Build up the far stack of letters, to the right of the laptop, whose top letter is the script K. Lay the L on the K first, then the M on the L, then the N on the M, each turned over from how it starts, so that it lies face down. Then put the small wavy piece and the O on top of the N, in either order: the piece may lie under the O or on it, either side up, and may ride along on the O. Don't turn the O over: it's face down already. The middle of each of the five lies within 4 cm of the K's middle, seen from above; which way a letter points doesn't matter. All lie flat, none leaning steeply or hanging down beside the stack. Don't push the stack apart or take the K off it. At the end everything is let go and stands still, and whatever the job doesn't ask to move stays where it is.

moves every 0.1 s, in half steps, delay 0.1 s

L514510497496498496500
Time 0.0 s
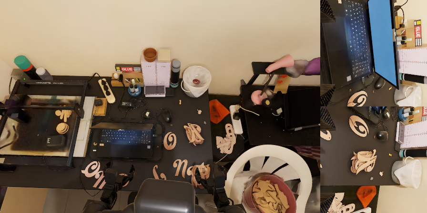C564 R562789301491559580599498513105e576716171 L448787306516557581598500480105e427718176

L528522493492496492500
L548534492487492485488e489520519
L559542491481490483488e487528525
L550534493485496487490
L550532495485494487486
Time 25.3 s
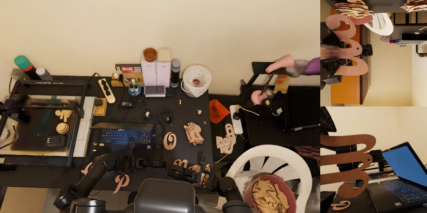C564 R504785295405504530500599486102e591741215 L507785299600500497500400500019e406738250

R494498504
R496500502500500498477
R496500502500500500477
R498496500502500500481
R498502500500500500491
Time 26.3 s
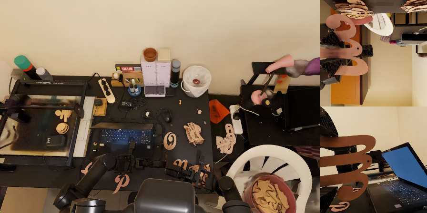C564 R503785296405504530500599487089e590741215 L507785300600500496500400500023e406738250

L500500500
R518500499 L482500501
R536500500 L464500502
R557508513498500492490 L464518502502500508500
R567510529499500486490 L478532503503502516500
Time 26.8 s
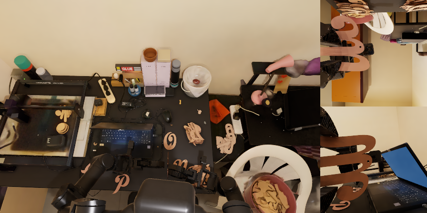C564 R507786295405504530500599486089e592740216 L504784299600500496500400500027e405737250

R557508531499502486490 L488528501503502514500
R546510544499502486490 L504524502505502518500
R541516552499500484490 L516530501507502524500
R545516568501502480490 L524526499507502524500
R530508546501502488490 L516516497503502514500
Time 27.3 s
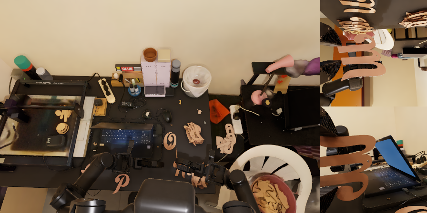C564 R518790305406518530514598484089e597739222 L504792300598517495517402495027e404736250

R528508543501500488490 L516514497503502514500
R535516552497500484490 L518526499505502522500
R543514568499502482490 L526524499507502522500
R528508545501500488490 L516516499503502514500
R526508543499500486490 L518518499503502516500
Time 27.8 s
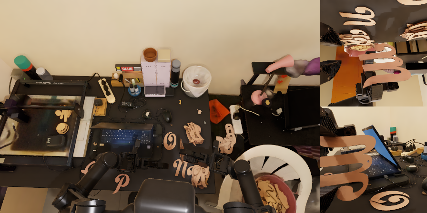C564 R526794317410531531527595482089e599738232 L510797299594533494532406491027e406738250

R533516552497500482490 L522528499507502524500
R539512560499502482490 L528522499509504522500
R539514562499502480490 L530526500507504526500
R539516562499500476490 L532534500508504530500e542522502
R530508550499500482490 L528520497507504522500e536518500
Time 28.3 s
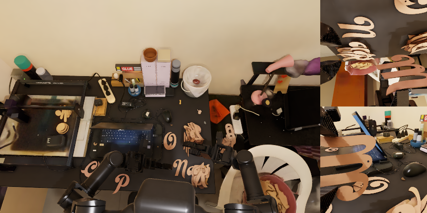C564 R535800329417547530542588479089e599737242 L515804299584553494552416485027e411741251

R530508550499500480490 L526524499507502524500
R533516554497500474490 L526538501508502534500
R535510562497502472490 L534536498510506537500
R529508558497502472490 L530534500510506535500
R526512549497502472490 L520536499510504537500
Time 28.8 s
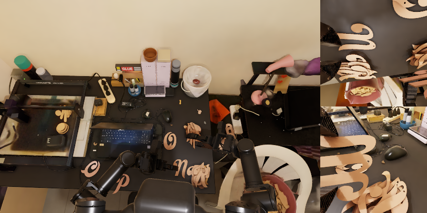C564 R544805341431566529561575476089e598735253 L522812298566575497573435477027e423745252

R522512547497500472490 L516536499510504539500
R520516541497500474490 L514532499510506537500
R518518539497502472490 L512530501510506537500
R514522531497502472490 L506530500508504538500
R507522524497500472490 L506528500508504538500e551496531
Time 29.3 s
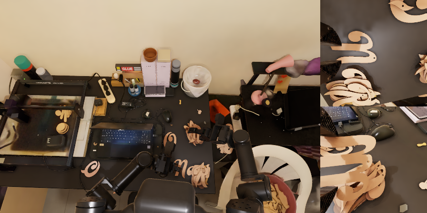C564 R550810351451583527579556473089e594733262 L525821298537593502589465470027e437747256

R507524518497500472490 L504526502510504539500e548492534
R503522516497502472490 L498524502512506539500
R501522512497502472490 L500522500508506530500
R497518512497500472490 L498522500505504524500
R498516508497500472490 L494520504503502514500e513490525
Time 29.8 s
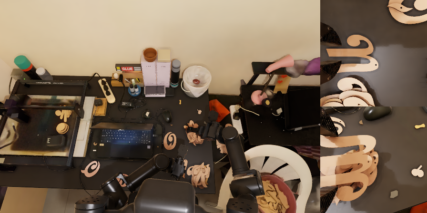C564 R553818354475594524590531470089e588735266 L526827298508599509593495465027e450746261

R496514508497500476490 L498516502e495490526
R494508504499500486490 L490512507
R496506506501500490490 L492508504
R502510504499500488490 L494504504
R496510502499500490490 L494504504e489492517
